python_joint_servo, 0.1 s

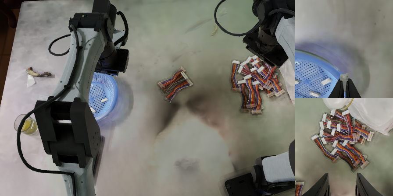R joints -11 87 81 -76 11 51, 276 -320 193, 10 -22 -97, -90 -44 0, 31. L joints -22 132 121 -77 0 5, 422 56 89, 2 0 -100, -46 -89 -1, 6. Camera 2 -2 864, 37 -1 -93, -30 -95 -11
right.servo_j([-0.197, 1.510, 1.408, -1.324, 0.195, 0.898])
right.gripper.move(0.031)
left.servo_j([-0.390, 2.311, 2.103, -1.339, -0.003, 0.091])
left.gripper.move(0.006)

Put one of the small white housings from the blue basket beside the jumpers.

right.gripper.move(0.032)
left.servo_j([-0.444, 2.388, 2.201, -1.363, 0.015, 0.077])
left.gripper.move(0.000)
